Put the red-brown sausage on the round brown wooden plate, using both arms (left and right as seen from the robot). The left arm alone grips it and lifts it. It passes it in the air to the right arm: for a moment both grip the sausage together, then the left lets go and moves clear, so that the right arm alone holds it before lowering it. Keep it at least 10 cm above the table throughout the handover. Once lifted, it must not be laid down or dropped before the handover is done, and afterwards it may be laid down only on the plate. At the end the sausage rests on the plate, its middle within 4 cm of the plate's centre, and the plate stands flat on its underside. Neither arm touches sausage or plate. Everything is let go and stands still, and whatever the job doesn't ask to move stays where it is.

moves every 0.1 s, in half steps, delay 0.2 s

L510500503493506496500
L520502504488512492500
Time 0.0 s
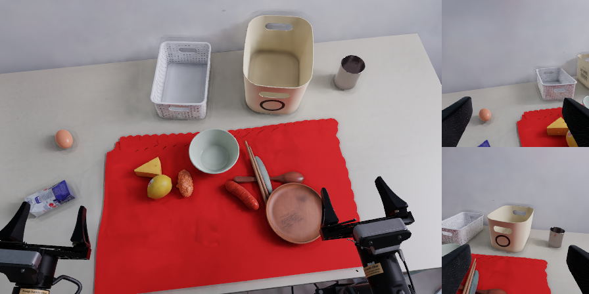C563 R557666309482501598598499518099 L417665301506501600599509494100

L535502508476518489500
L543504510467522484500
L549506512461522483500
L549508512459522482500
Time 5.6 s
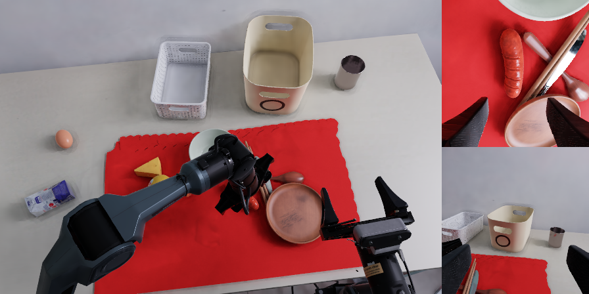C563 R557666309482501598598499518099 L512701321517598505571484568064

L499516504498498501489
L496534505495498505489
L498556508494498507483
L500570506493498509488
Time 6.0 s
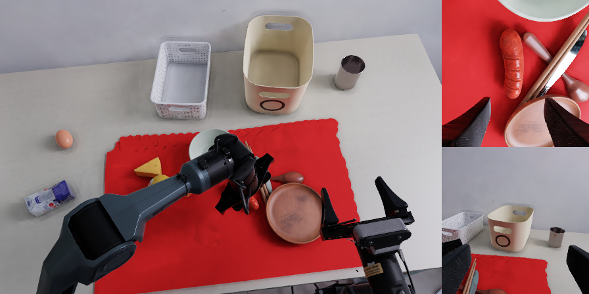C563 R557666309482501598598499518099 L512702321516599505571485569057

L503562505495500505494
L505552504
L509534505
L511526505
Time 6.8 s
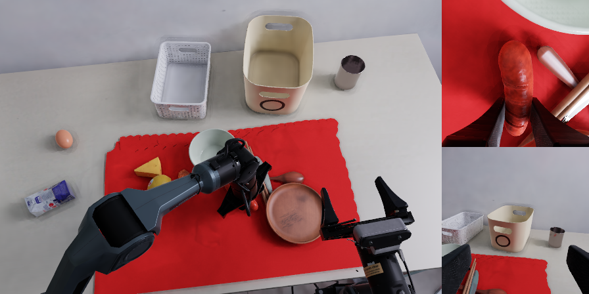C563 R557666309482501598598499518099 L512716322511599500571492570027

L502506501500500500475
L500504500500500500475
R492500506491498502500 L498482499503500497490
R487500511484494506500 L496458499504500493490
R479500517475492507500 L492430498506504485490
R474496519473490509500 L492406498508508479490
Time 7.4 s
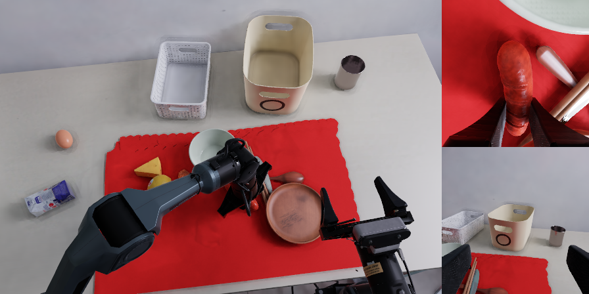C563 R556666309481504598598500519099 L512716322512599500571492570025

R471496521473490509500 L494400500509510476490
R461498526467488513500 L491402502510518472490
R454500530463488514500 L490406499509524467490
R445502532460486518500 L488412499512530464490
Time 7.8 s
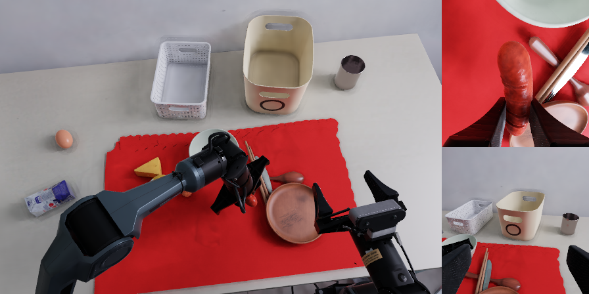C563 R552666311475518595597506524099 L510703321521598502573483566025

R441502533459486519500 L487418496513532462490
R437504532461486520500 L485424496515532463490
R434504529461484520500 L481430495517532461490
R431504524461482520500 L477436493519530464490
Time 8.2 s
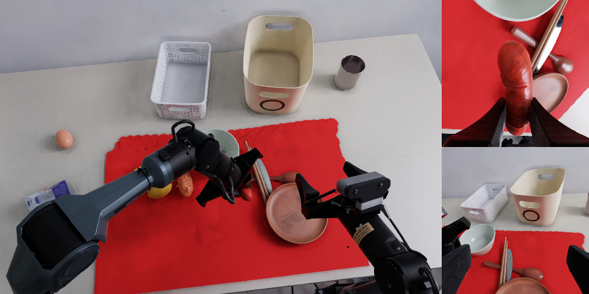C563 R544665316466536587594521528099 L507691321539592501578466553025

R429504521461480520500 L475442493519528464490
R430506519461482520500 L471450492518526466490
R431506516461482520500 L467456491518526468490
R432508514463482521493 L466466488518524468490
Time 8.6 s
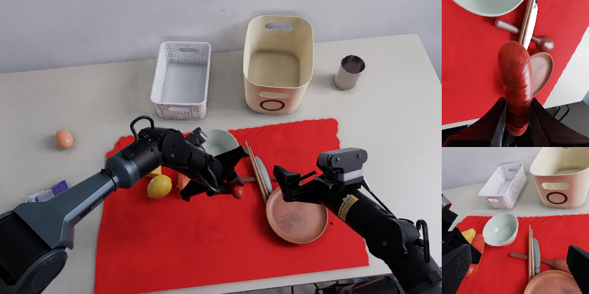C563 R533665320453550573588538530099 L502683319556583500577448537025

R431508509462480523493 L465474486517524470490
R431508507462480523489 L464482481515522469490
R431506507462480523492 L462486479515522469490
R432506505463480521488 L462490479516520467490
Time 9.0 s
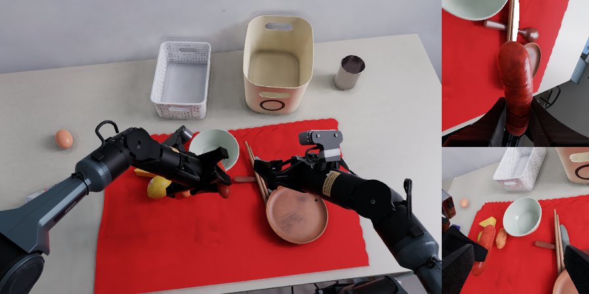C563 R522667322441559555580554527092 L495680319569572499570433523025

R434506504463480521492 L465490477518518466490
R433508502463480521488 L472488482519514470490
R434510500460480522492 L477486485518510472490
R432512497460478522488 L489484488512506480490
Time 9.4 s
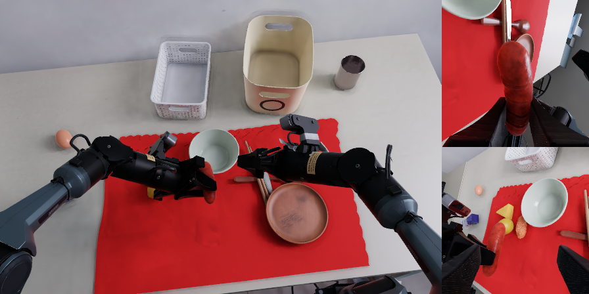C563 R513668324431562537571567521077 L488682317580560497560421512025

R435510496462480523492 L496484491508504488490
R452504494475484516500 L502484492504502493490
R460502493477486514500 L502486492
R464502494480488513500 L502486492
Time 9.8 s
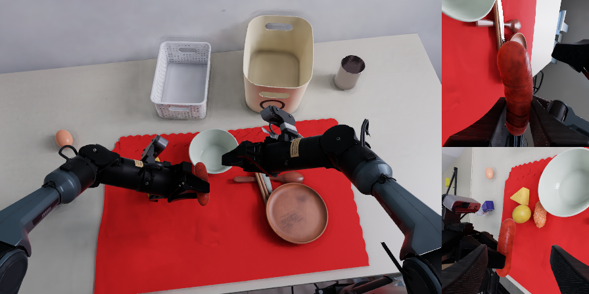C563 R504670325422560517562578511064 L485682316584554499554416505025

R464504494480488513500 L502488492
R468502495482490512500 L502490492
R476498495487492509500 L502494494
R480498496490492507500 L501496496
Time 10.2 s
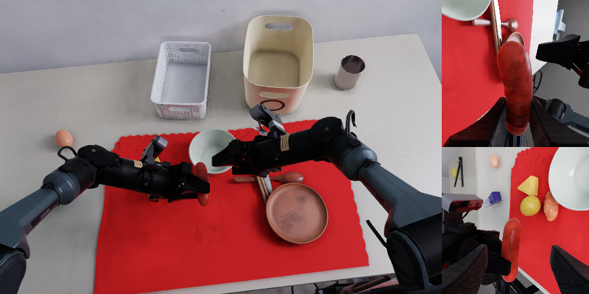C563 R499672325418557506557582505064 L485681316585553499553415504025

R480498496490492507500
R480498496487492509500
R479498494487492509500
R483496495490494507500
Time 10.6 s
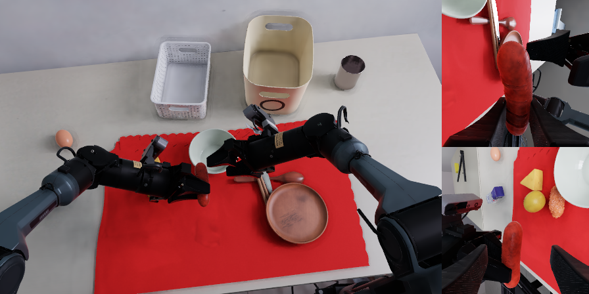C563 R497673326417555500555583503064 L485680315585552498552415504025

R487494494494496507500
R491492495496498505500
R493492496496498505500
R495492496
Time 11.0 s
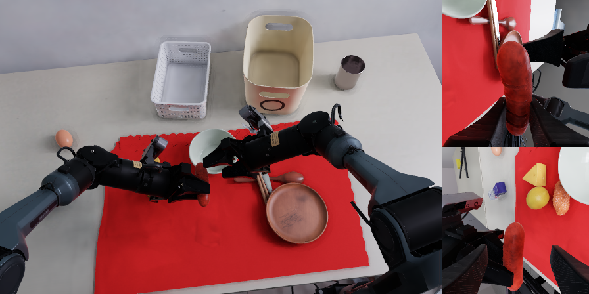C563 R495674326416554496554584500064 L485680315585552498552415504025

R495494496
R497494497
R498496499
hold
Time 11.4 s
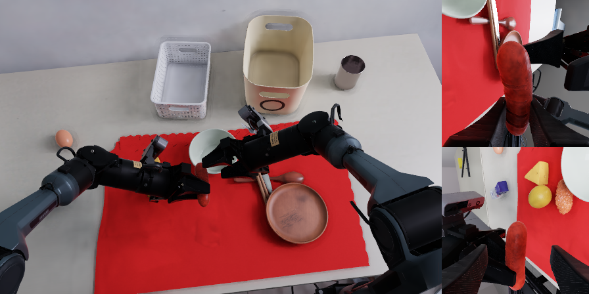C563 R494673325415552495553585499064 L485680315585552498552415504025

hold
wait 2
R487508501498496499491
R477514500496492499491
R471516500496492499500
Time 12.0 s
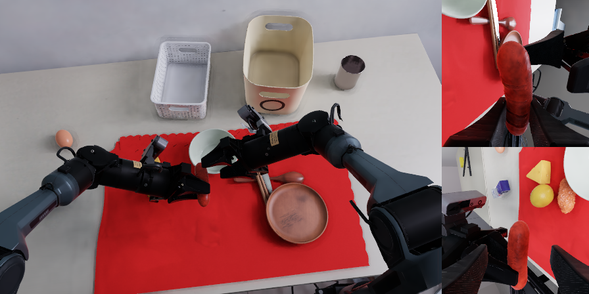C563 R494673325415552494552585499062 L485680315585552498552415504025

R480512498496494499500
R484510499496496499491
R486508498498498499491
R486510498
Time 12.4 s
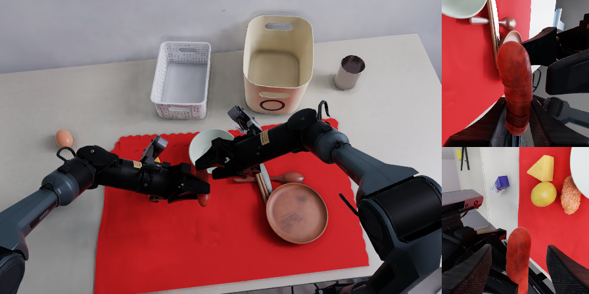C563 R490675325415552490552585500054 L485680315585552498552415504025

R485510500
R485510502498500499500
R486512504
R490508505
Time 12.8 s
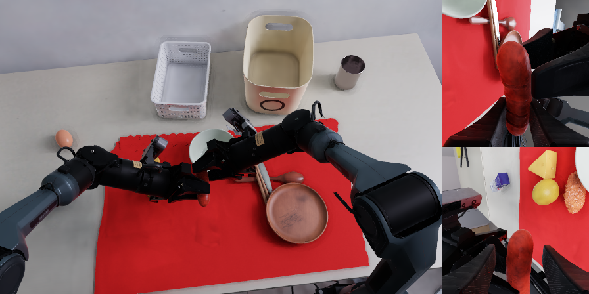C563 R488677324415551487552585499048 L485680315585552498552415504025

R496506505502502499460
R500504508502502499460
R500504508502502499466
R500502506502502499475
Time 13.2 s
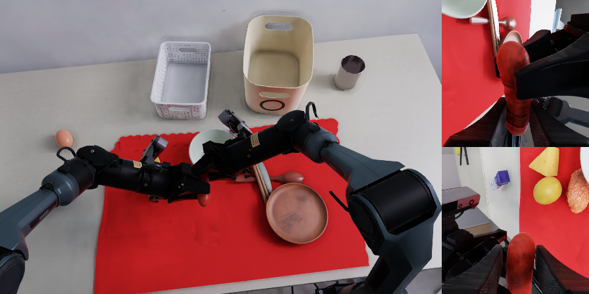C563 R486678324415551486552585499029 L485680315585552499552415504025

R500502506502502499475
R500502506502502499475
R500502506
R500502506
R501502504
R501502504
R501502504
hold
L500502500500500500536
L500500500500500500536
L500502500498500499529
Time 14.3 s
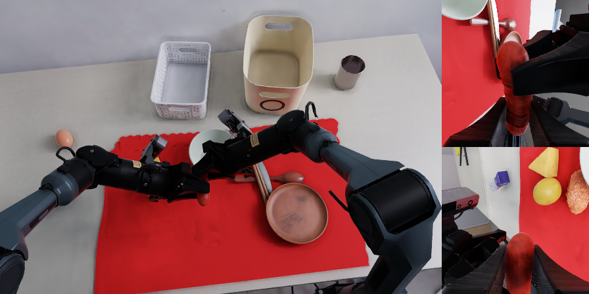C563 R486678324415551486552585499025 L485680315585552499552415504028

R502496494 L500502500499502502509
R500496492
R500496492
R500496492
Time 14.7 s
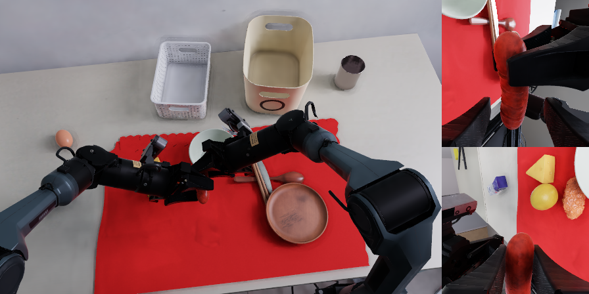C563 R486678326416553489553585500025 L485680315586552499552415505059

R502498494 L481490501502494501500
R501498496 L463480500502488501500
L439470495500478500500
L424466491500470500500
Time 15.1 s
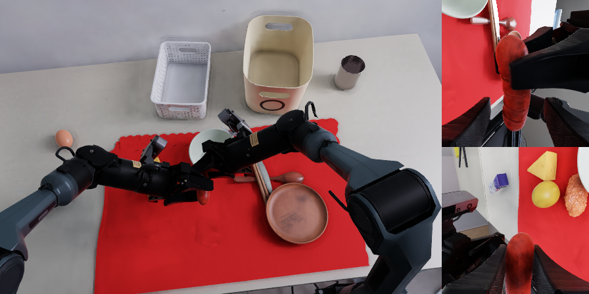C563 R486678325416552488552585500025 L484679315585552499552415505059

L438474491500476500500
R523500498500500492490 L441478487499474502500
R547502495501500482490 L435480486498468501500
R573504494504500472490 L430480482498464499500
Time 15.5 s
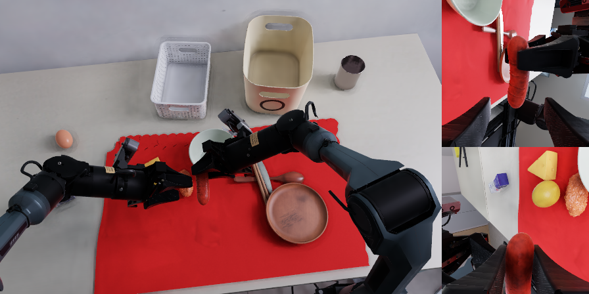C563 R486678325416552488553585499025 L474674314585552511551415512059

R586508489506500464490 L432484485498464499500
R574512488503500468490 L448490487500472500500
R576514488504500466490 L458492488501476502500
R582516488504500464490 L462494487501478502500
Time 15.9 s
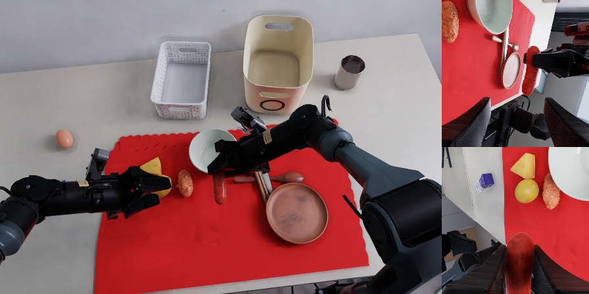C563 R496677325423563489563577501025 L464671311582552526547414521059

R569514491504500470490 L469496491499484502500
R574518490506502466490 L480500496500490500500
R578522489507502462490 L490502499
R562518493504502470490 L494504498
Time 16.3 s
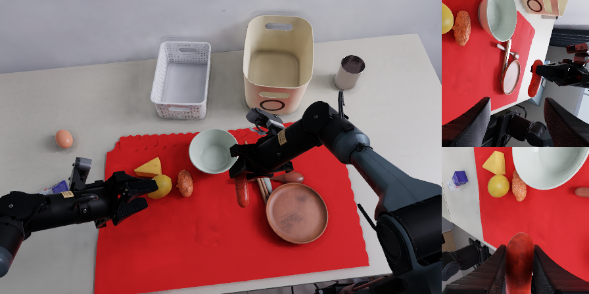C563 R507678323435576491576565504025 L459669309578552534545415526059

R568524495505502468490
R575528492506504464490
R562524495504504470490
R566530496507504467490
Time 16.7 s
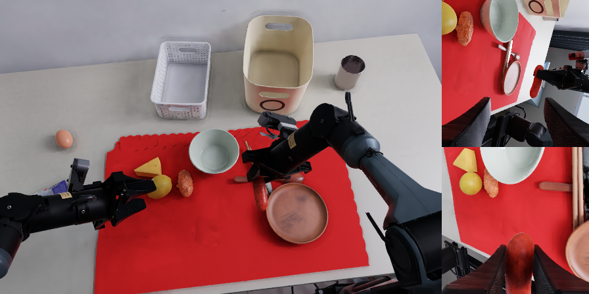C563 R516681322449586493585552505025 L459669309578552535545415527059

R571536499509504463490
R558532500508502471490
R557540504507502469490
R557550504507502467490
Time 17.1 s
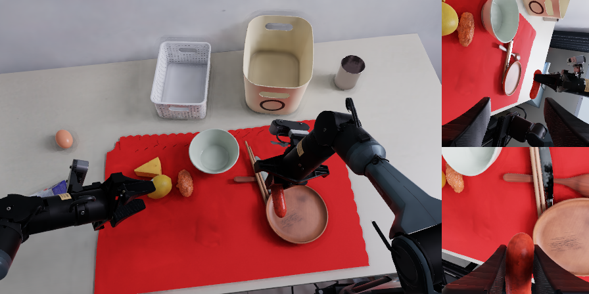C563 R526685320465593494593535505025 L459670309578552535545415526059

R548546506508504471490
R545558504508502471490
R534562506507500475490
R527564506505500476490
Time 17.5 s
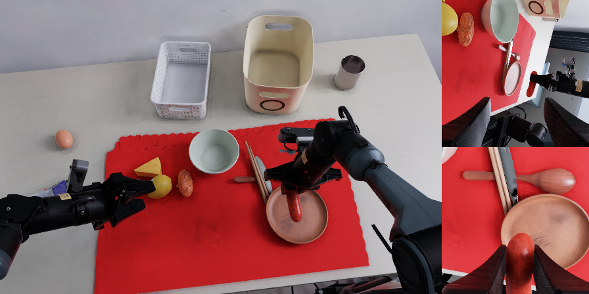C563 R534692319480598497598520505025 L459670309578552535545415526059

R525558507505500481490
R517540507506500487490
R511534505505498489490
R507530506505498491490
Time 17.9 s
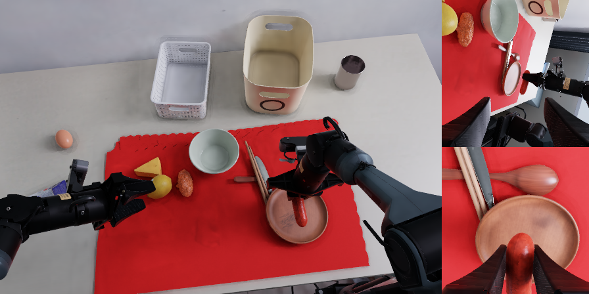C563 R538701319491600498600509505025 L459669309578552535545415526059

R505530505504498493490
R505528505504498493490
R503526505504498493490
R503526503504498495490
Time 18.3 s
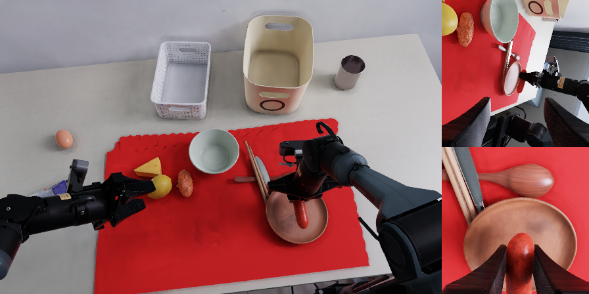C563 R539705319495600499600505505025 L459669309578552535545415526059

R503526503504498495490
R503522503504498495490
R501516504
R501510504
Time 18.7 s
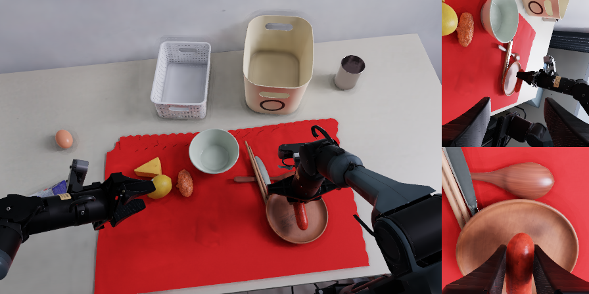C563 R540708318498600499600502505025 L459669309578552535545414526059

R501508504
R501508504
R501508504
R499506502
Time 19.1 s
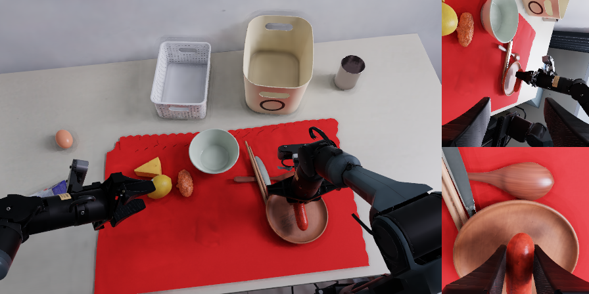C563 R540708319499600499600501505025 L459669309578552535545414526059

hold
hold
hold
hold
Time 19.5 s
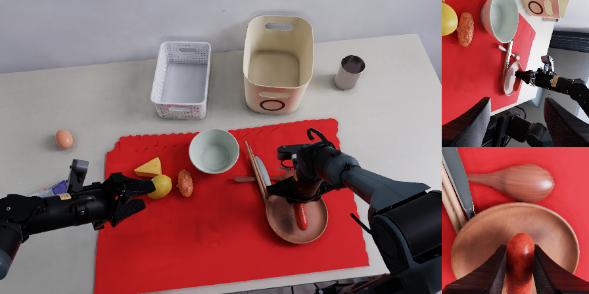C563 R540709319499600500600501506025 L459669309578552535545414526059

R500508500
R500516500
R500522500
R500520500
R500512500502500501528
